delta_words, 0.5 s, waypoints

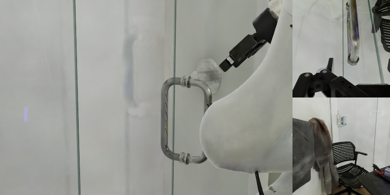R 196 141 1054, -63 71 32, -46 -1 -89, 88. Camera 652, 0 20 98, 100 0 0

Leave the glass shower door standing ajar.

done
